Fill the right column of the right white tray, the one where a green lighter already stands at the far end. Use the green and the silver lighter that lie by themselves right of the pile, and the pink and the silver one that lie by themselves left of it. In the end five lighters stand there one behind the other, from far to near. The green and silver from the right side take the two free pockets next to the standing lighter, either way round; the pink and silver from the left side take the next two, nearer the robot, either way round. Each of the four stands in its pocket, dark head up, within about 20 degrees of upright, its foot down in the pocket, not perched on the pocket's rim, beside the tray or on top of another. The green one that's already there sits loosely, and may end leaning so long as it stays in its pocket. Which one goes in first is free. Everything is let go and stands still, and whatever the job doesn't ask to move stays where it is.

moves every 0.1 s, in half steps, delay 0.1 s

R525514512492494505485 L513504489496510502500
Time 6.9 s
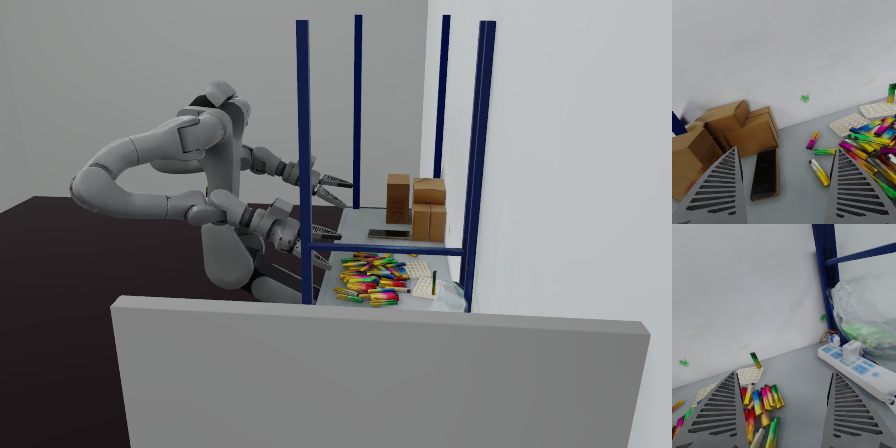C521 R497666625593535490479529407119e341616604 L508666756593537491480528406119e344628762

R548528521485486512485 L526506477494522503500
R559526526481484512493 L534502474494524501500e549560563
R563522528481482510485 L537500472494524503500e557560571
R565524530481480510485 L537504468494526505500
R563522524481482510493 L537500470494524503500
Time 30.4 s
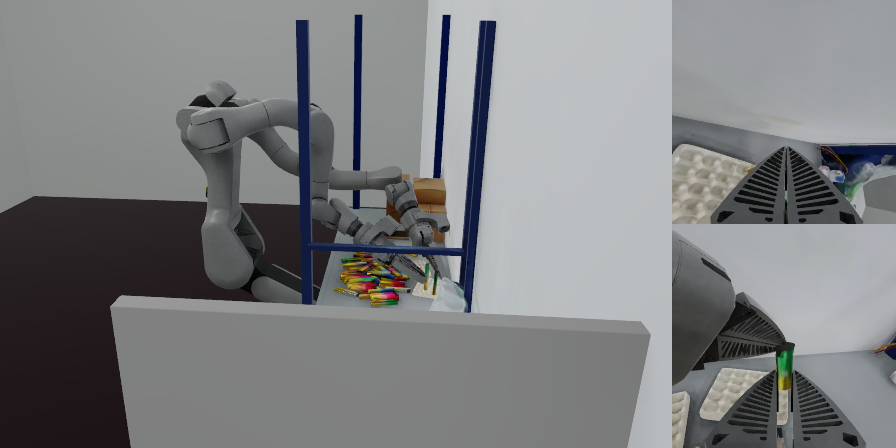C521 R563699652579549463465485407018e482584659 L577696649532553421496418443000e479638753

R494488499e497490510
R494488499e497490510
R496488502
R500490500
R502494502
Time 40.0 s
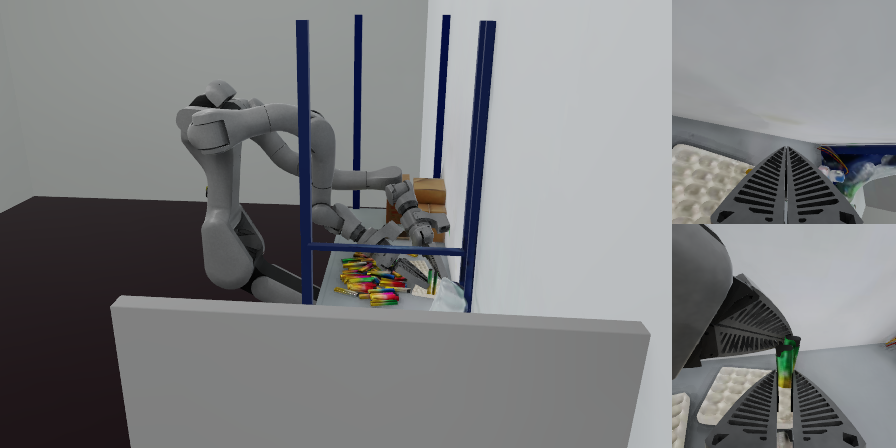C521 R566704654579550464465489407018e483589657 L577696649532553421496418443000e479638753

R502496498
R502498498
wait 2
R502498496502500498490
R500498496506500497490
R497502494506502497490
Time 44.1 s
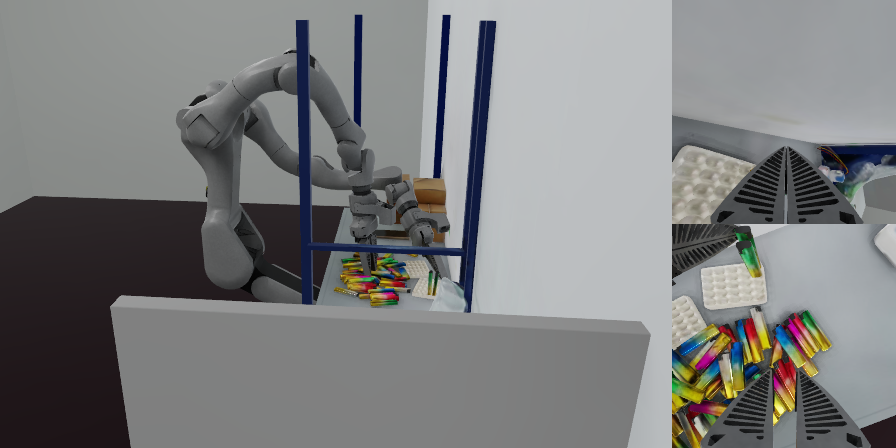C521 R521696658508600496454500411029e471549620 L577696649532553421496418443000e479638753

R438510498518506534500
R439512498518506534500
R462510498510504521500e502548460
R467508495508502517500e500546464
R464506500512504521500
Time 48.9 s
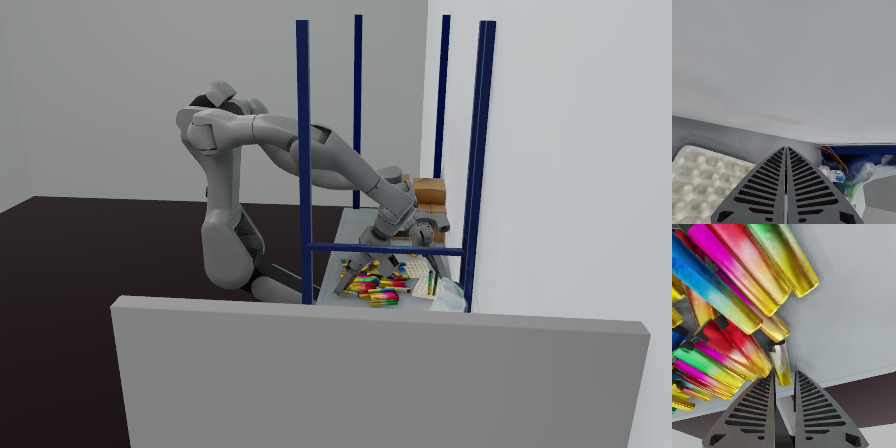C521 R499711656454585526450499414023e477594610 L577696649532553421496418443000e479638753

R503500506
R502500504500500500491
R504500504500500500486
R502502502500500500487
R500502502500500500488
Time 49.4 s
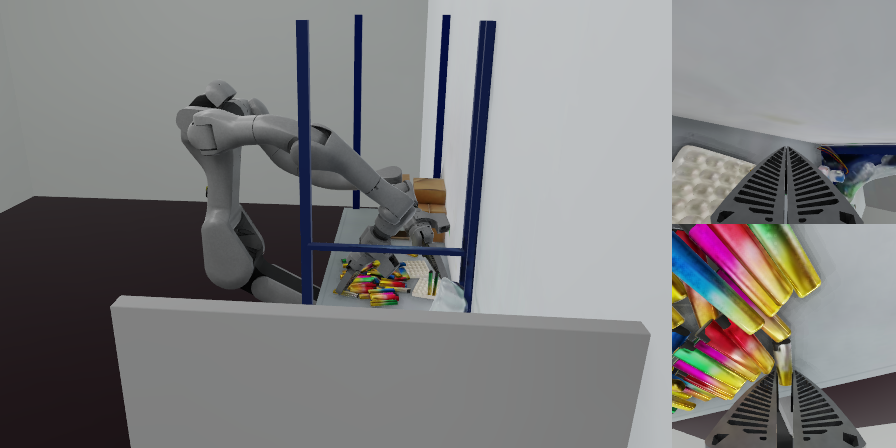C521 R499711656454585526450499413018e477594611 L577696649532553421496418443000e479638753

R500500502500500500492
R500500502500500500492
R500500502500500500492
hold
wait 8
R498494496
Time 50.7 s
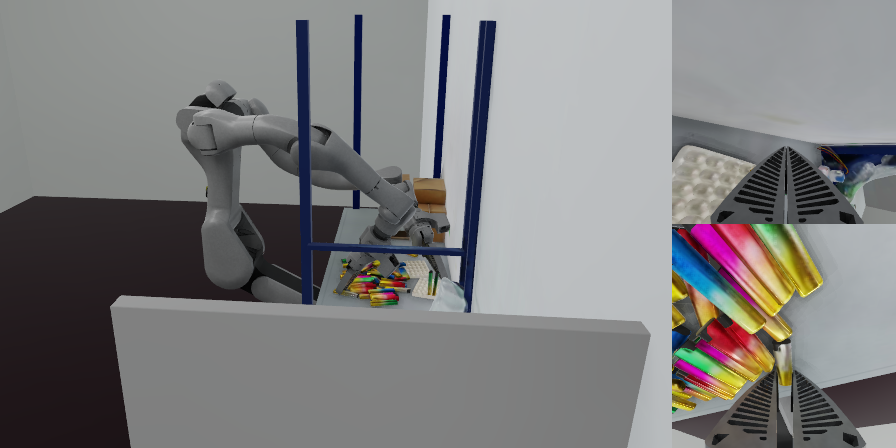C521 R499711656454585526450499413018e476591610 L577696649532553421496418443000e479638753

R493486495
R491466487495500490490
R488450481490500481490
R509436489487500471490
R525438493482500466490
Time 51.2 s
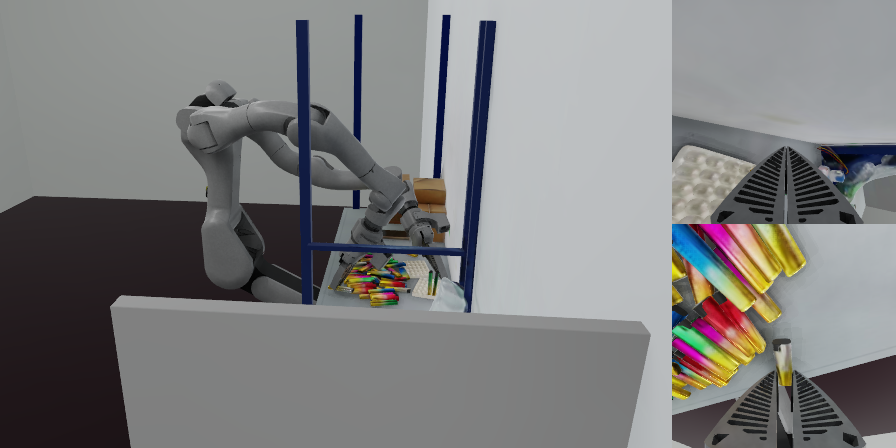C521 R495704655463590521450500413018e474576608 L577696649532553421496418443000e479638753

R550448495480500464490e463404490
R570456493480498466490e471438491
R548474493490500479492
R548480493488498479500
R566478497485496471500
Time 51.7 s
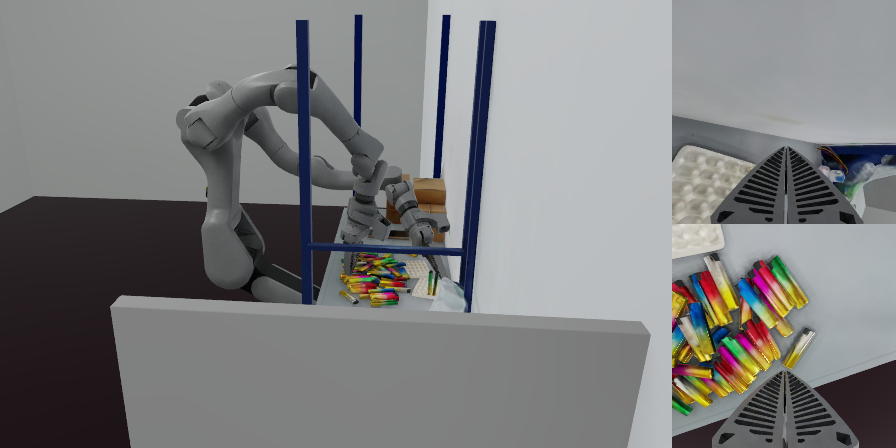C521 R507696654486599508451500413000e469557608 L577696649532553421496418443000e479638753

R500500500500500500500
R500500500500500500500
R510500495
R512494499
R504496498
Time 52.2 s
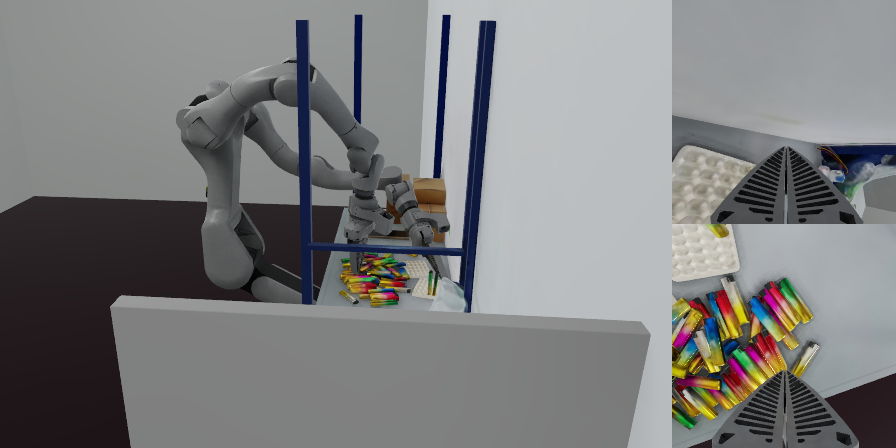C521 R511695654491599505451500413000e468555609 L577696649532553421496418443000e479638753

R504498500
R504498500
R504498498
R502494496505510506519
R500492496509522513519
R493498493510526517525
R489502491510526517513
R489504493510528517508e495542466
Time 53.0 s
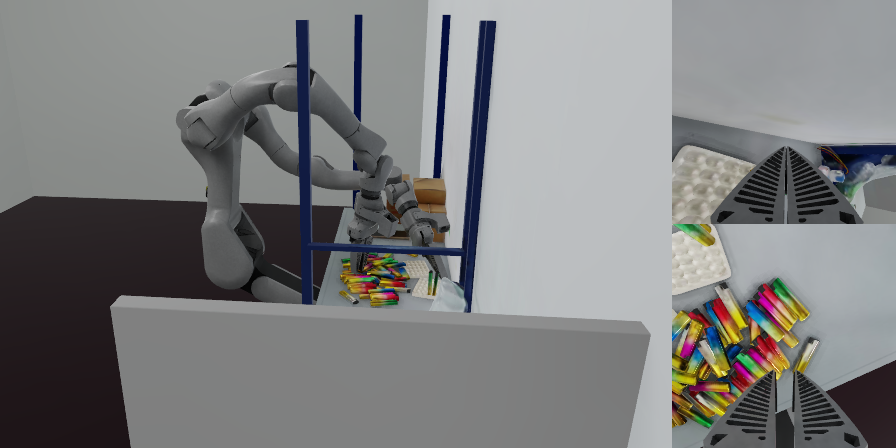C521 R512693654486598512439501420024e468558606 L577696649532553421496418443000e479638753

R489506495512528517500e495544466
R487514489514528515500
R480520482514526515500
R480514486507516511500
R483512488505510506500
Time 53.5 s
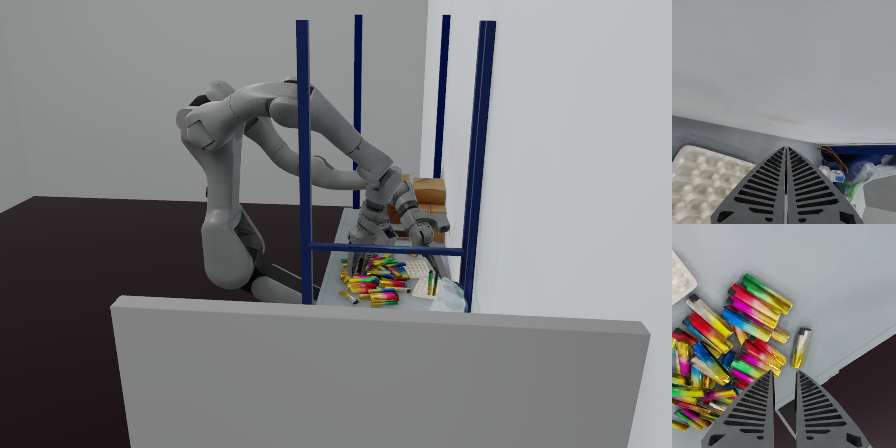C521 R510695652479594526423500436028e466566599 L577696649532553421496418443000e479638753

R483512488505508506500
R485514487507508505500
R485512491506508503500
R487510491504508504500
R489508493502506504500
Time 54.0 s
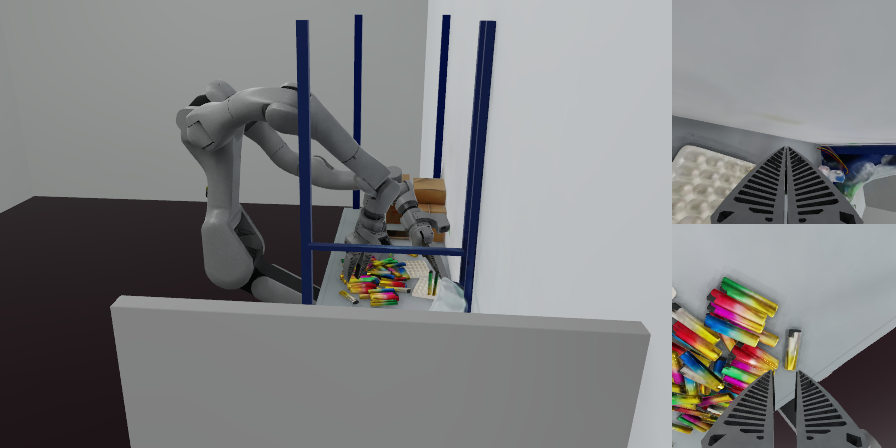C521 R507697650478592531419500442028e463569595 L577696649532553421496418443000e479638753

R489508493502504504500e488518481
R487510493504504504500e486520479
R489510491502506502500
R491508491
R495504494
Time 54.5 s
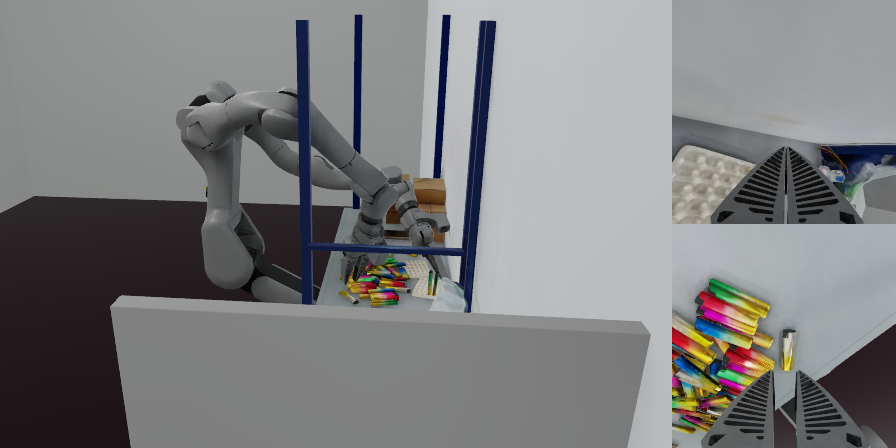C521 R506699649478591534417500445028e461572592 L577696649532553421496418443000e479638753

R498502496
R498502496
R498502496
hold
hold
hold
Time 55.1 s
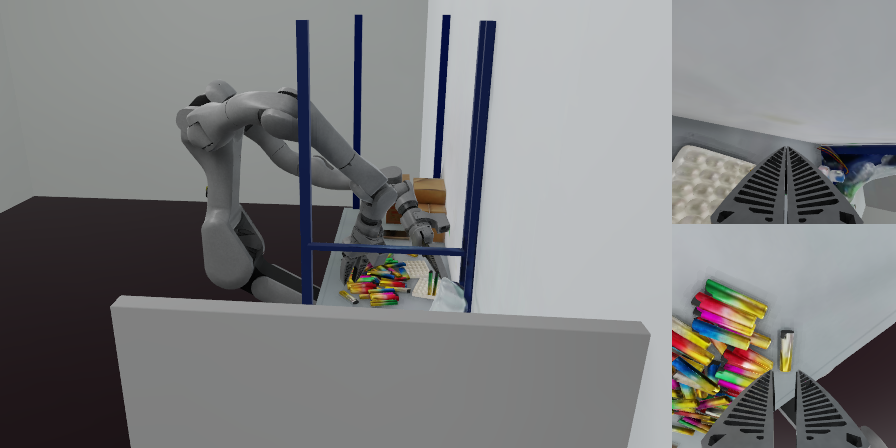C521 R505699648478591534416500445028e461574592 L577696649532553421496418443000e479638753

hold
R498520500509504507500
R496534500515506511500
R488538505517504510500
R489524507511502507500
R490520505504500504500
R495518507
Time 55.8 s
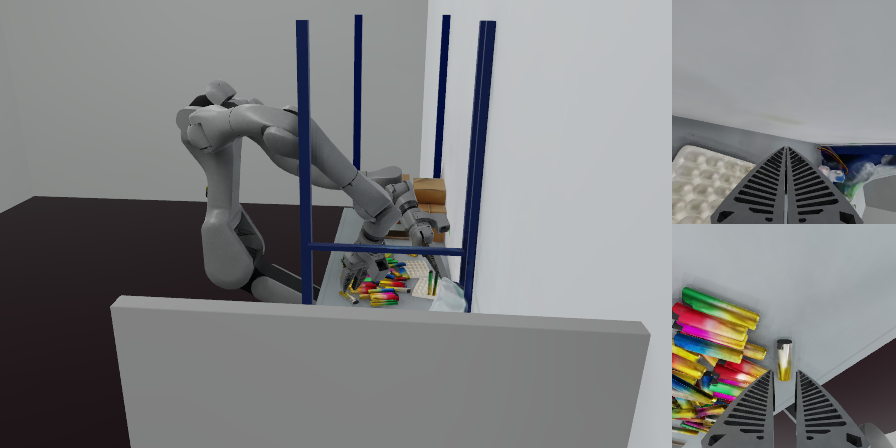C521 R505706648474587542414500449028e462582591 L577696649532553421496418443000e479638753

R497516506
R499512506
R501510508
R499510508
R499510506
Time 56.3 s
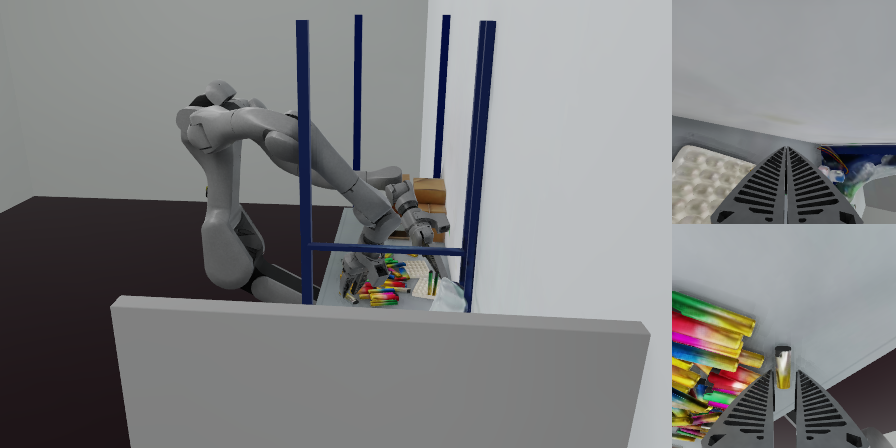C521 R505709648474587543414500449028e463585591 L577696649532553421496418443000e479638753

R499508506
R499506508
R499502508
R501502506
R501502506502500500494
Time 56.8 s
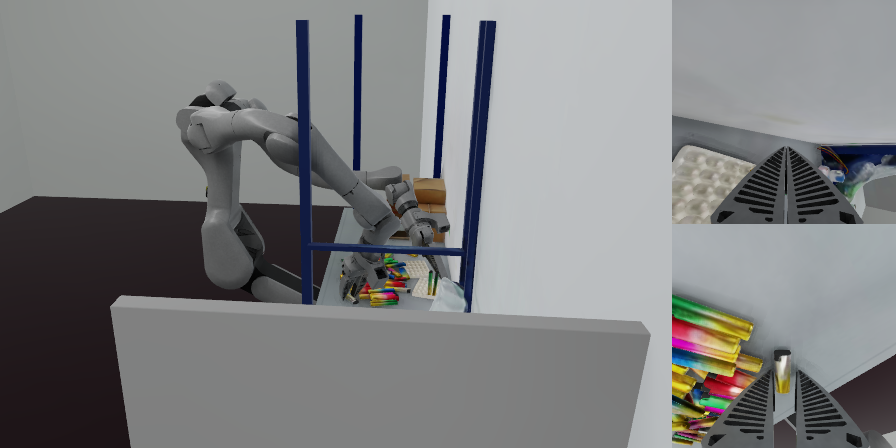C521 R504711647474587543414500449029e463586592 L577696649532553421496418443000e479638753

R499500506502500502494
R499500508502498500493
R499500508
R499500506502500500486
R499500508502500500491
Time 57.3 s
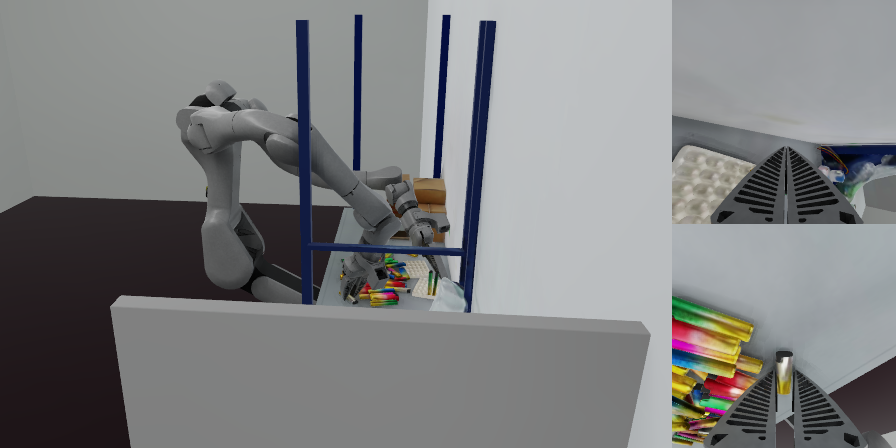C521 R504711648474586543414500448020e463586592 L577696649532553421496418443000e479638753

R501498506502500500488
R500496502502500500492
R498498502500500500492
R498498504500500502492
hold
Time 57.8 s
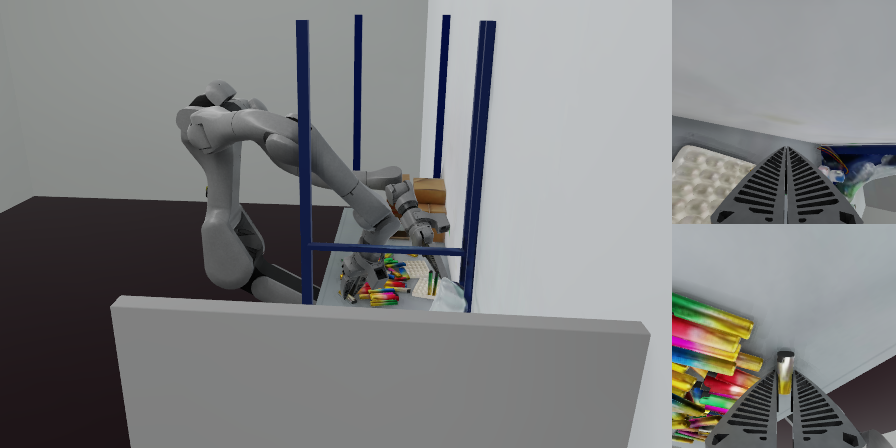C521 R504711648474586543414500449018e463586591 L577696649532553421496418443000e479638753

hold
R498500504
R498498504
hold
hold
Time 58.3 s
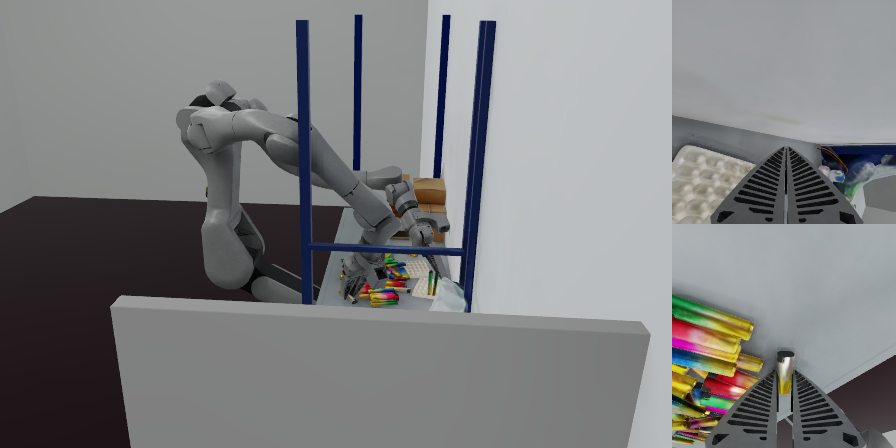C521 R504711648474586543414500449018e463586592 L577696649532553421496418443000e479638753

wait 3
R500492502500498500490
R502484504500496500490
R509466507493486493490
R515452511487476487490
R525452510478478482490
R529458509474482479490
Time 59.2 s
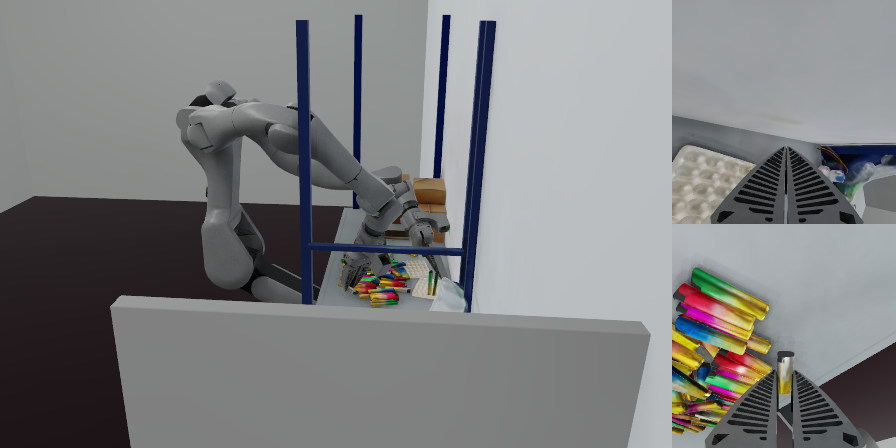C521 R505704650473590535421500439018e465579595 L577696649532553421496418443000e479638753

R541458504471484475490
R552458501471486475490
R564460496473488475490
R574462497477488474490
R558472496484490482490
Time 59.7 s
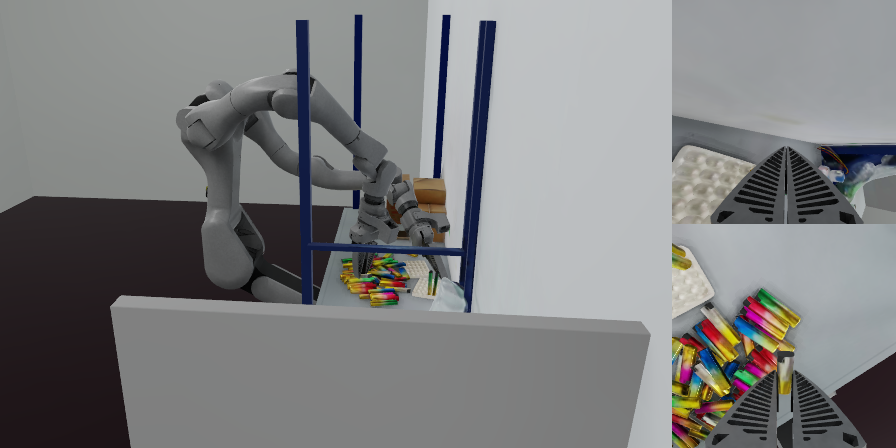C521 R516695652489599511429499429018e468561604 L577696649532553421496418443000e479638753

R558476498482490480490
R570476495477488474490
R568480497475486470490
R560486498475486470490
R552490499473486473490
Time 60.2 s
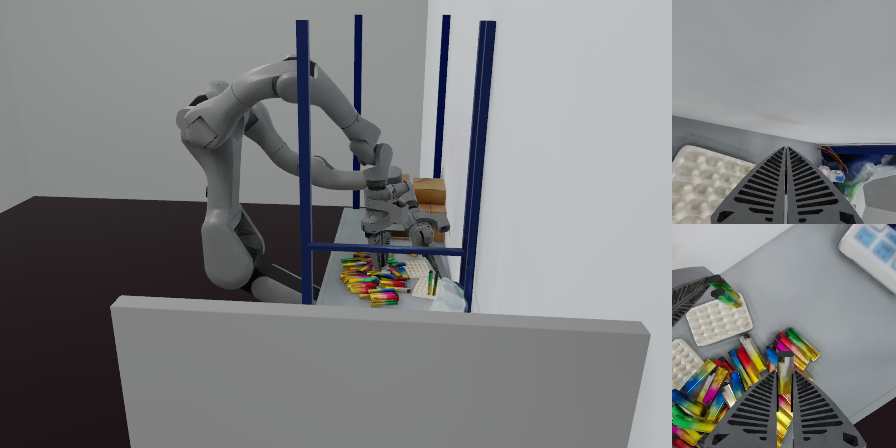C521 R531690651509599492437499422018e470553615 L577696649532553421496418443000e479638753

R548492499473486473490
R544496500475484472490
R542496500475484472490
R540496500475484472490
R538498500475482472490
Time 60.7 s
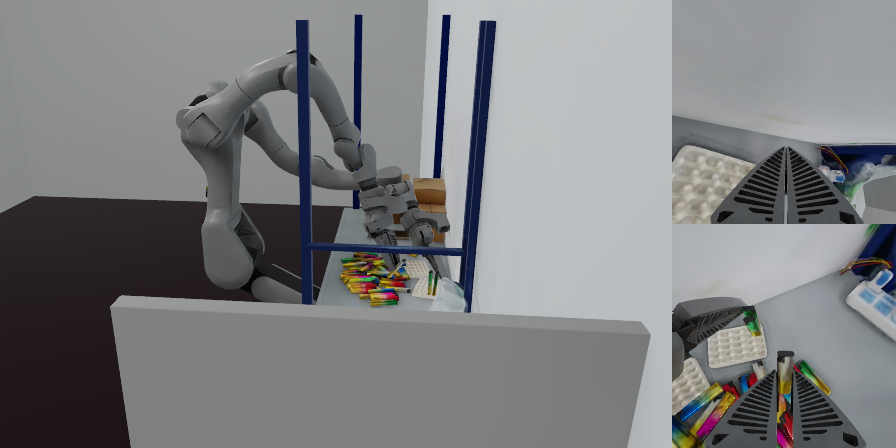C521 R542689651533590473446495416018e473549631 L577696649532553421496418443000e479638753

R532502501477482472490
R530504501479480472490
R528506501479480472490
R526506497479480472490
R526508501479480472490
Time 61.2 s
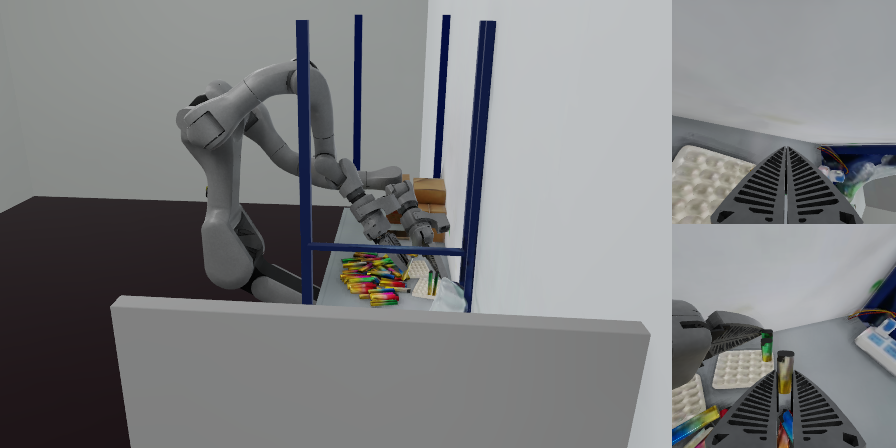C521 R550689651559573464458490410018e477555647 L577696649532553421496418443000e479638753

R526510503481482472490
R521516510486486479490
R515518511489492487490
R517512510491496491490
R515508507493496493490
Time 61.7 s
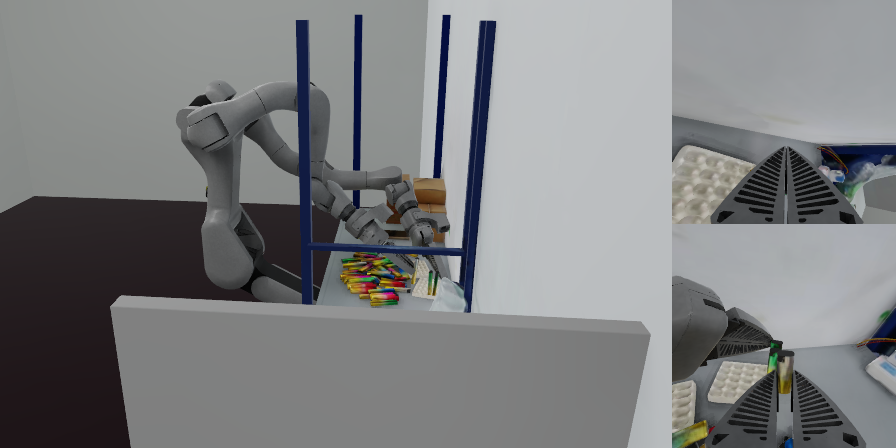C521 R555692651574556462465484408018e480569659 L577696649532553421496418443000e479638753

R513504505495496492490e505530506
R512504501495498492490
R512504501495500494490
R510504501495500494490
R510504499495498494490
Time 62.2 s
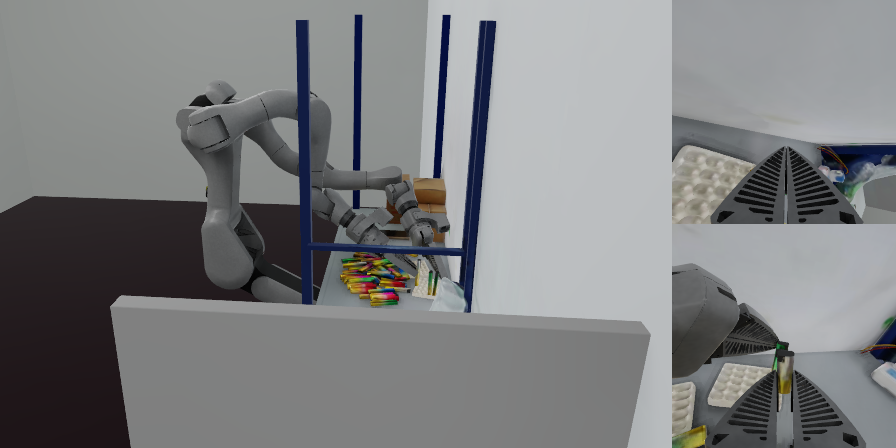C521 R557694653577550461466482408018e481576661 L577696649532553421496418443000e479638753

R506502497
R504498498
R506494499
R506496499
R506496499
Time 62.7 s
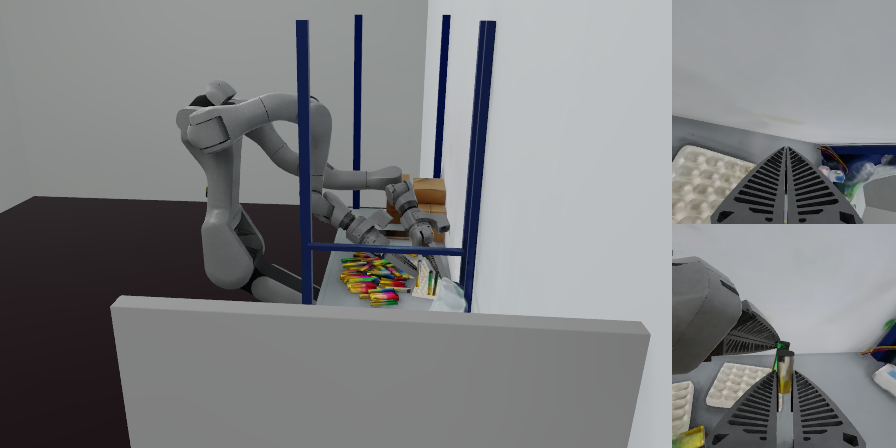C521 R558694653578549461466481408018e482579660 L577696649532553421496418443000e479638753

R504496498
R502498500
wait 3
R508504499
R516510498502500498490
R516516498
R512520501
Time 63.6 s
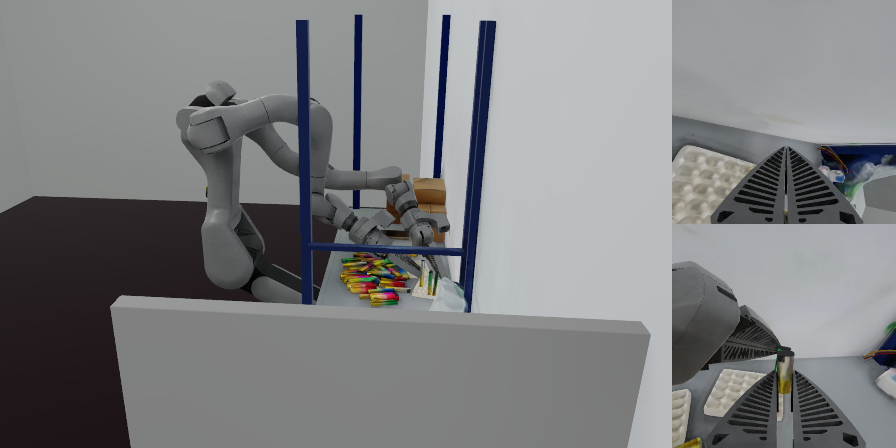C521 R561694652579547461466481408018e482580660 L577696649532553421496418443000e479638753

R506514503
R502514504
R504514504
R502512504
R500512504
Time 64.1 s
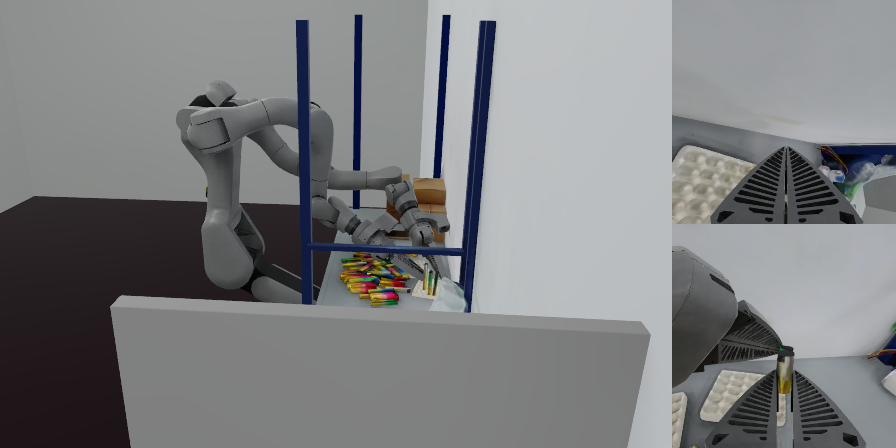C521 R563697652579547461465482408018e482583659 L577696649532553421496418443000e479638753

R500512504
R500514504
R498514504
R498514504
R498514504
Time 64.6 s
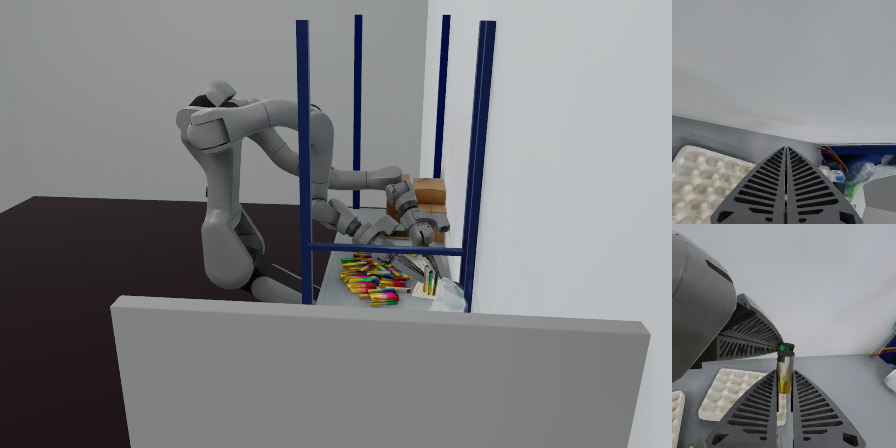C521 R563698652579547461465482408018e482584659 L577696649532553421496418443000e479638753

R498510504
R499506506
R501504506
R498504504
R498506504
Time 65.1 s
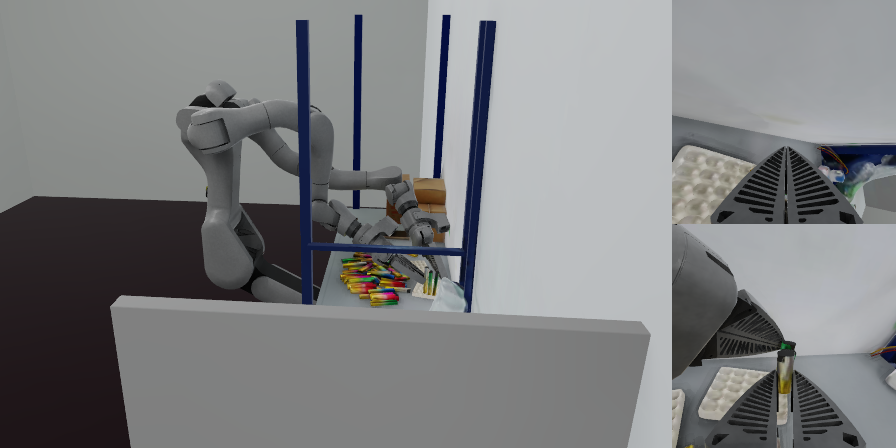C521 R563699652579547461465482408018e482585659 L577696649532553421496418443000e479638753

R498504504
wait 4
R498500502
R498500502
R498502502
hold
hold
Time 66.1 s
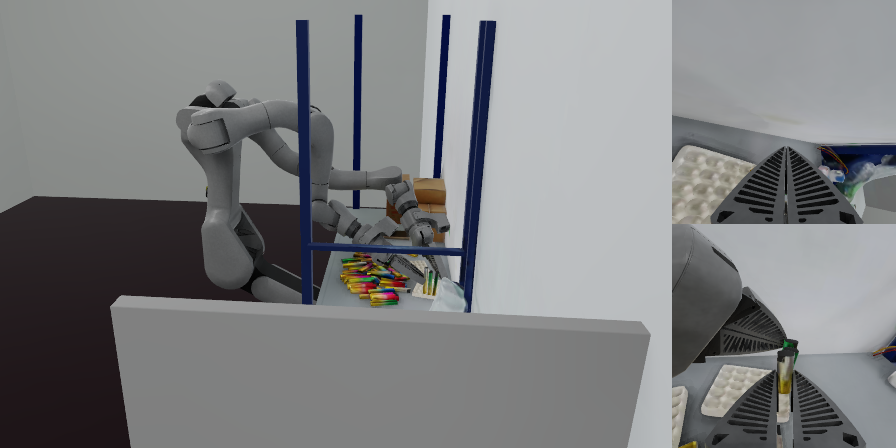C521 R563700653579548462466482408018e482585659 L577696649532553421496418443000e479638753

hold
hold
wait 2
R500500502
R502500504
R502500504
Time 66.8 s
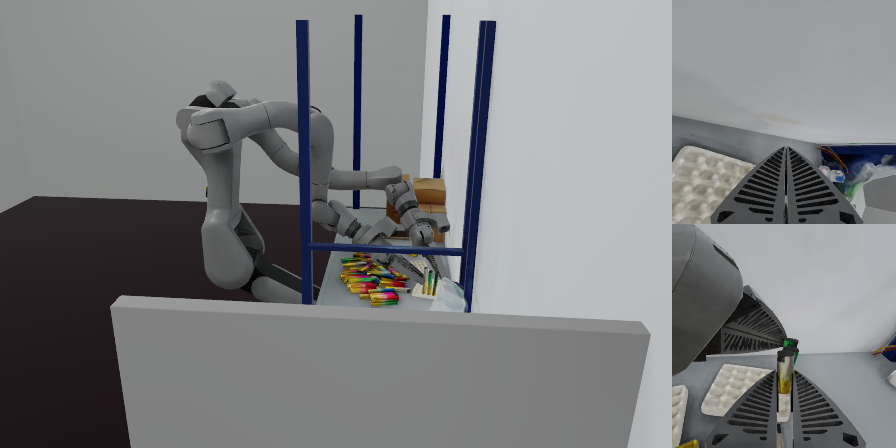C521 R563700653579548461466482408018e482586659 L577696649532553421496418443000e479638753

R500500504
R500502504
R500504504
R500506502
R500506500
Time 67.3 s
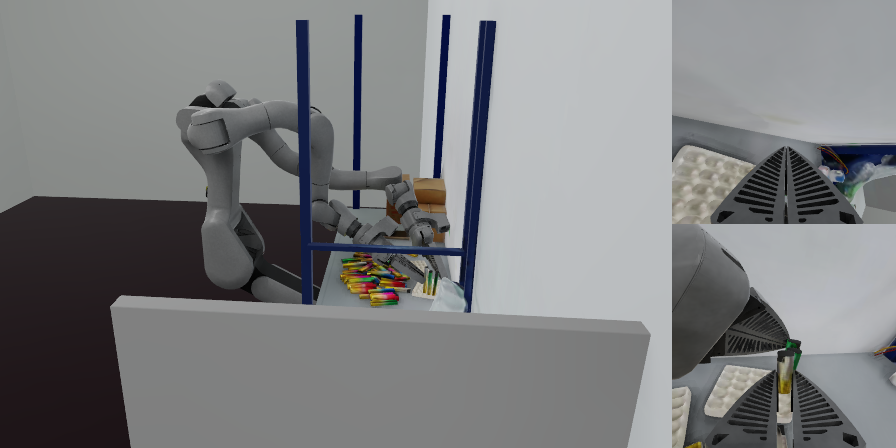C521 R564700654579547461466482408018e482586659 L577696649532553421496418443000e479638753

R500504498
hold
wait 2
R500502496504500498490
R499502494508500495490
R499500494512500495490
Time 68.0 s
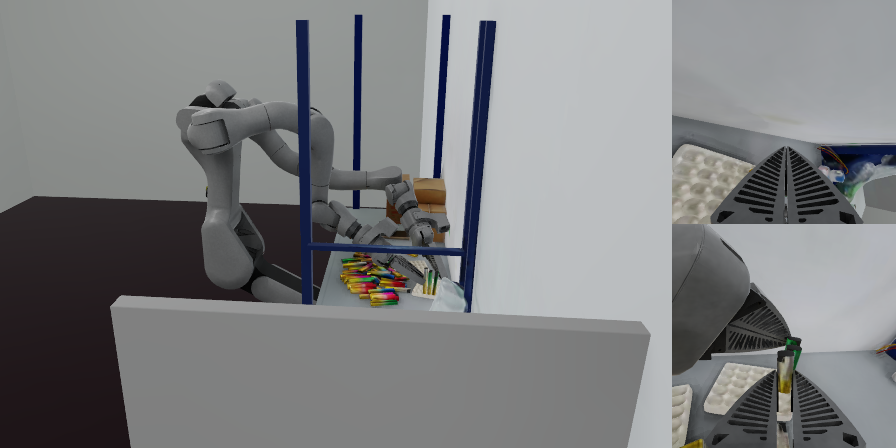C521 R563701654579548462466484407018e483587659 L577696649532553421496418443000e479638753

R500500496514500495490
R500500496514500495490e500500498
R498502496512500495490e500500502
R500496502506498495520
R500496498502500498520
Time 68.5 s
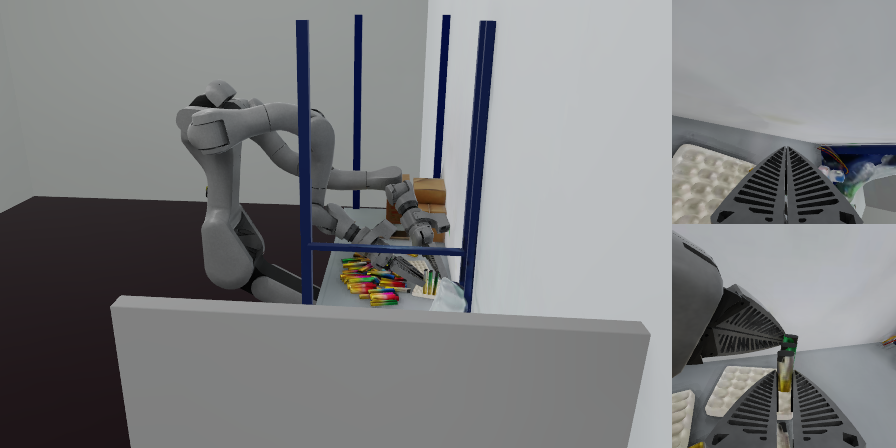C521 R563702653582548467466494406019e483588656 L577696649532553421496418443000e479638753

R500498496502502500515
hold
hold
hold
hold
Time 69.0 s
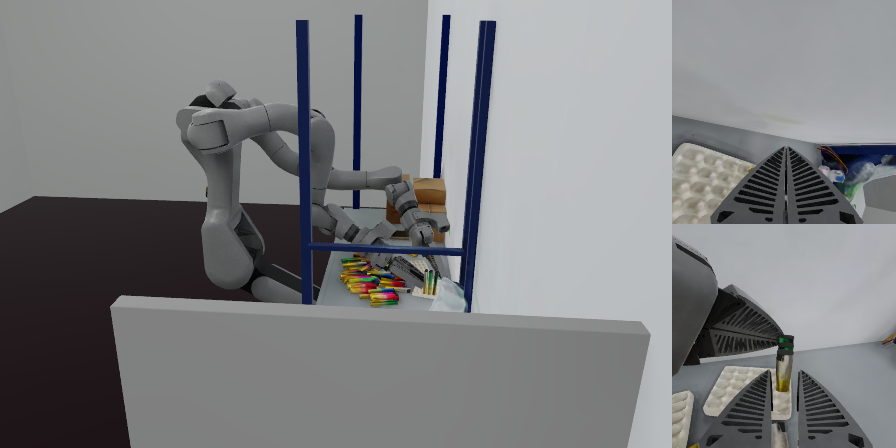C521 R563702652581548467465495406035e483587655 L577696649532553421496418443000e479638753

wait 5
R481488506500500502500 L498500502
R463476514503500506500 L494500503
R464454498513498505500 L492502503
R468438479522498502500 L492502503
R483452476518500500500e497442450 L494500501
R497460474522500500496e492444439 L492500501e500502516
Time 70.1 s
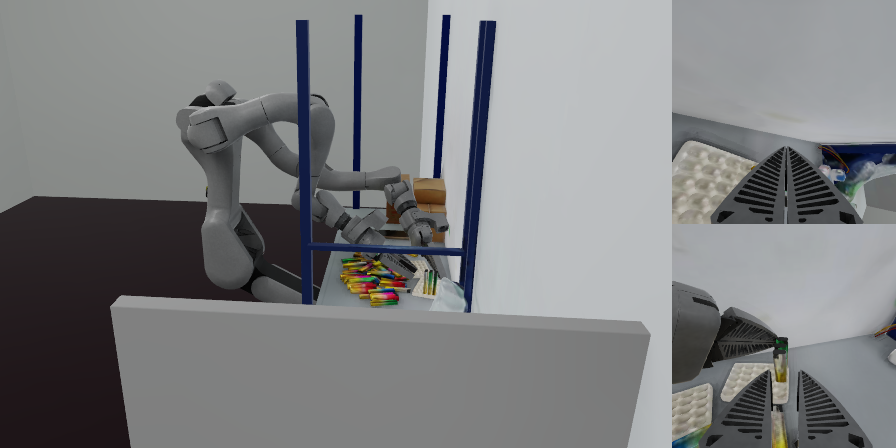C521 R555693652580554474467504406035e483577646 L576696650532553422496418443000e478640754

R504460478532496501500 L492498501e498502518
R514470462537502504487 L506510516
R528480461537504504490e466442401 L505504506
R537486468537504506486e462446419 L503490512
R542486474537504506490 L506480521
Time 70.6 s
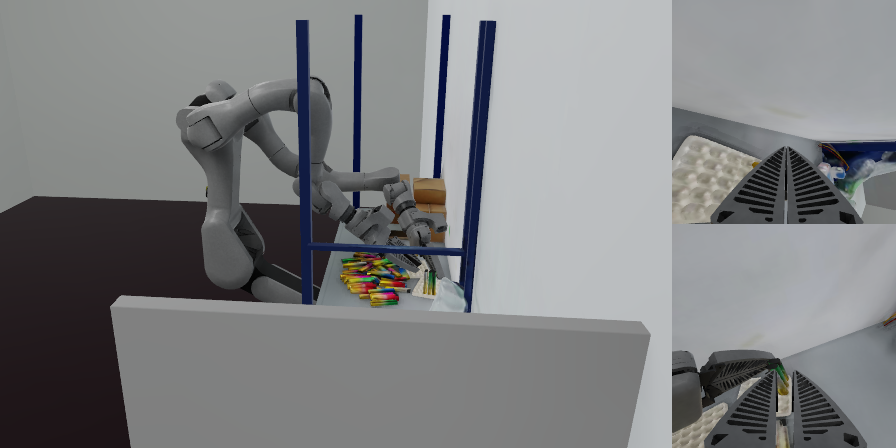C521 R558687647579561491467530410018e478564625 L575696651532553421496418443000e477640756

R549490485539504506492 L497476534505508487514
R551500491537504506500 L490476543510514477507
R556508498537506508495e479506454 L488488543511518473507e494500559
R557514504535506510500e486520463 L490496539513520471500e499492564
R532510503521504506500 L503496550515516468508
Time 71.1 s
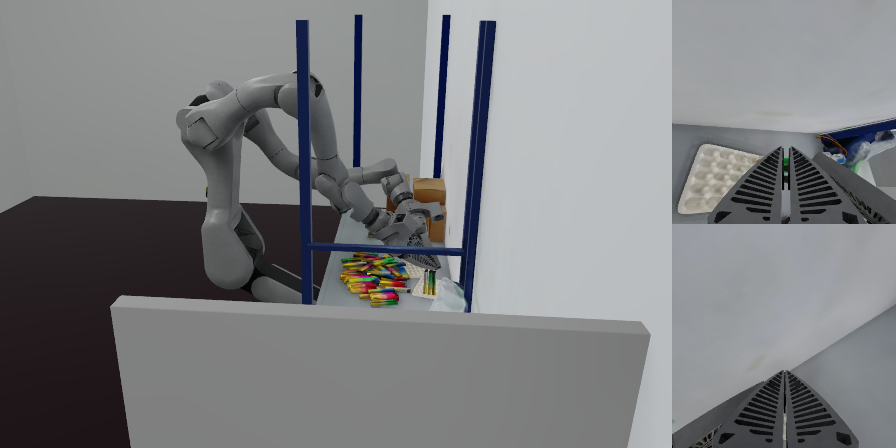C521 R571686645575566510461555426000e470560609 L573690657531553421477423440006e476641764

R506510499506502503500 L502492544515516466507
R494510503 L498492538515518466509
R496508502 L496494539517518468506e498480559
R496508500 L496494541519518470508e500474556
R494508501 L501488546521516470506
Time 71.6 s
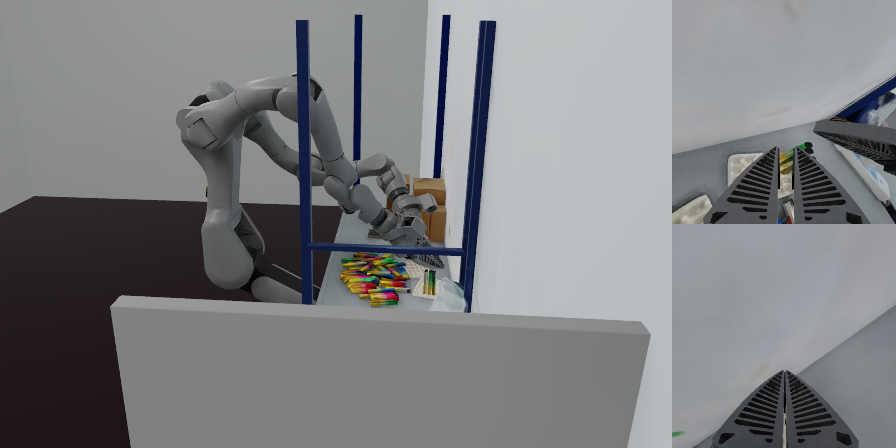C521 R574686645574566512460559430000e470561606 L571690666532555423447443437018e475638777

R496506500 L500488544525516471506
R498504500 L496490541527516473500
R498504500 L496490541530516477500
L492494543532516481500
L492494543533516485500
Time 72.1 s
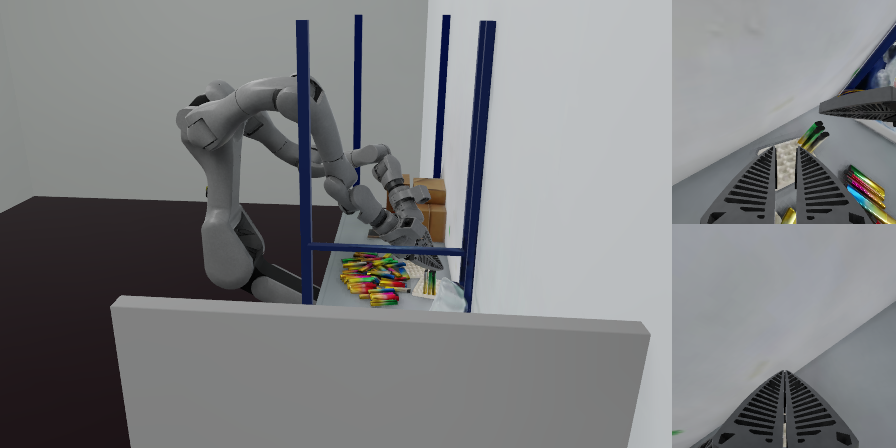C521 R574687645574567512459558430000e470562606 L569689676535565432428472437025e477630786

L492494543535514486500
L494492543537514490500
L494494543537514492500e538422498
L498488544536516494500e542410494
L507482550536516494500
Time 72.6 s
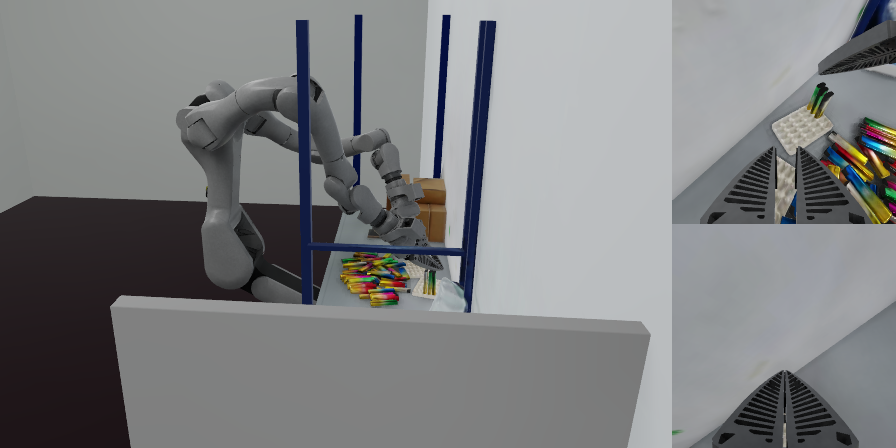C521 R574687645574567513459558430000e470562606 L564692688530583453416500445025e485614786

L505482548536516498500
L500484544534518503500
L498482542532518503500
L498480542532518503500
L483486546532518501500e516410462
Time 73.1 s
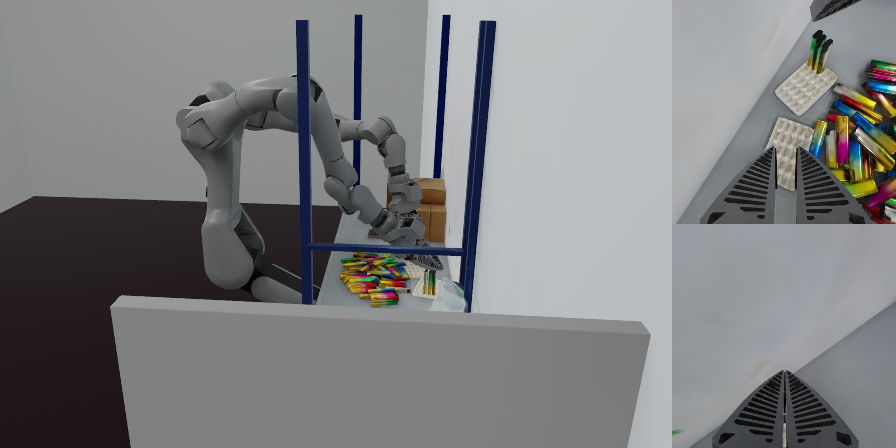C521 R574687645574567513459558430000e470562606 L560693699522594475409510460025e492596779

L475488549532516499500e509424471
L487484531520510498500
L475492529516508502500
L460506544519510506500
L454506547519510508500
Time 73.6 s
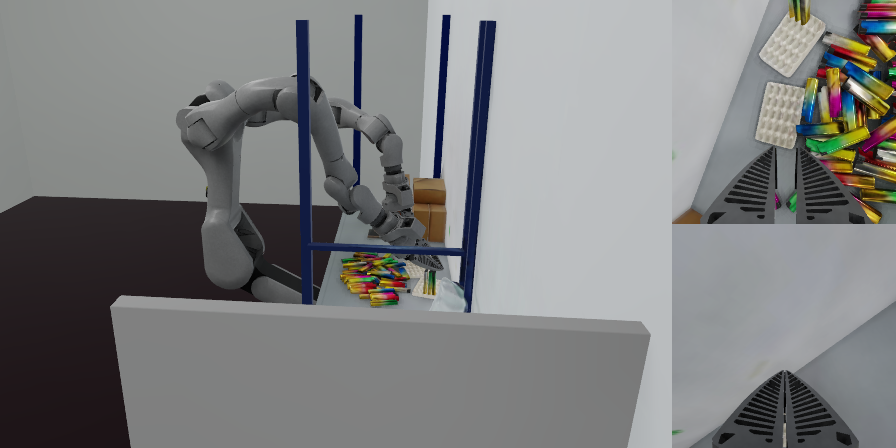C521 R574687645574567513459558430000e470562606 L552694711517598495405515474025e494582773

L473500529513506505500
L495492507510544501500
L500494498512584501500
L511476485510602499500
L509476485510602499500
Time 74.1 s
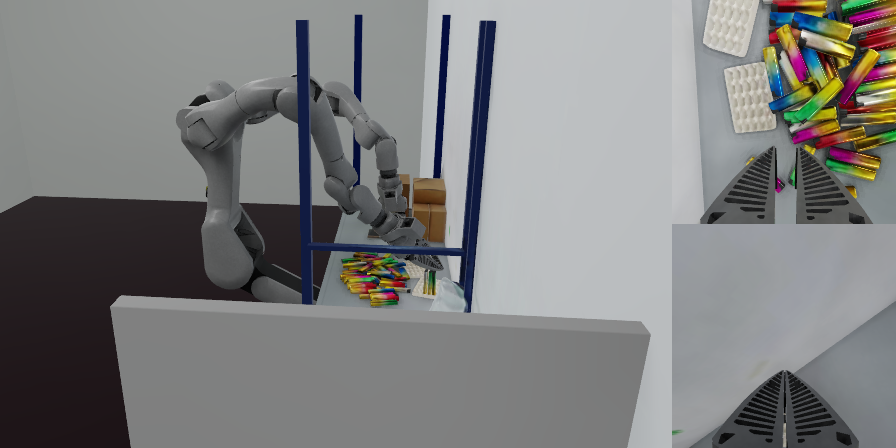C521 R574687645574567513459558430000e470562606 L547697717513599503402512516025e493570770

L503484488510600501500
L499490492512600501500
L498492496512600501500
L496494496514600503500
L498496498514600503500
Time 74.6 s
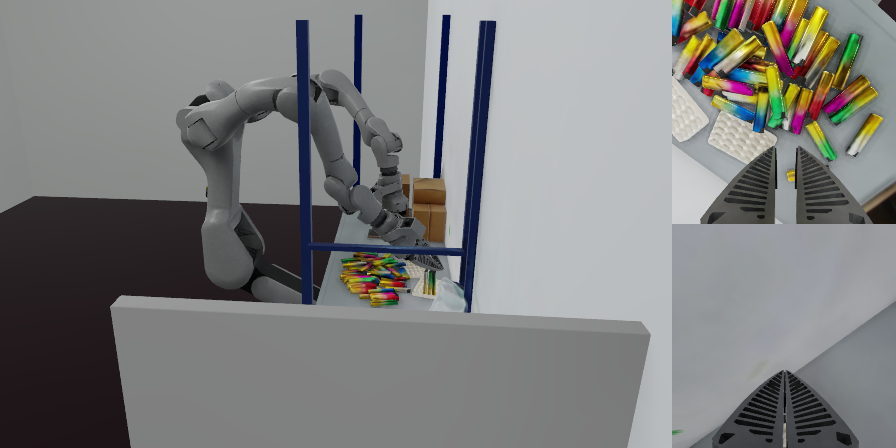C521 R574687645574567513459558430000e470562606 L548695716515599501454506589025e491563770

L496498498514600503500e506510483
L494500501514600503500e508514481
L488506501515598505500
L496510517510566517500
L505512530507532529500
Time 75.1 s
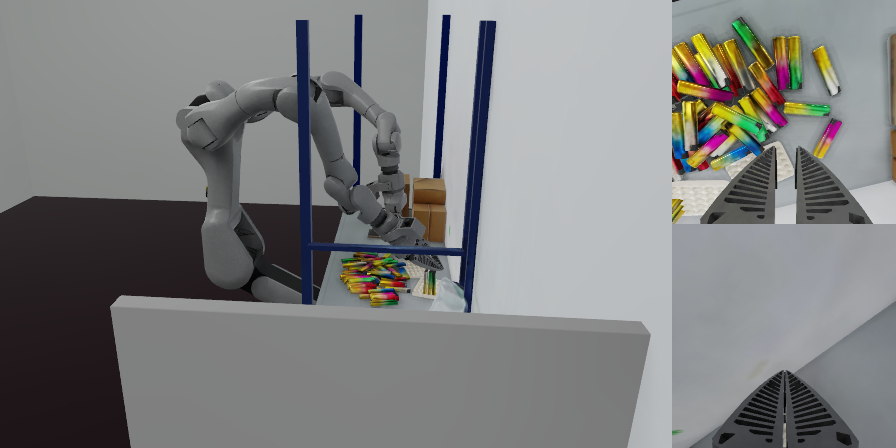C521 R574687645574567513459558430000e470562606 L550694717512599501543494590025e493565763

L516514539496522524500
L512518535484522522500
L510520541477520512500
L510518539472520503500e495492571
L507510529478512498500e492484563
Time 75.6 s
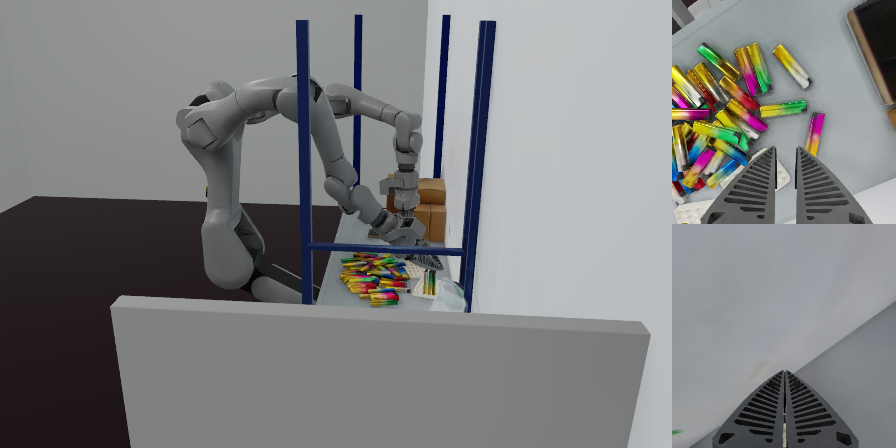C521 R574687645574567513459558430000e470562606 L555699726500599489559509580025e494571760

L516494516485508487500
L517496512488510481500
L514502521492508483500
L511500513495504488500
L509500511497504488500
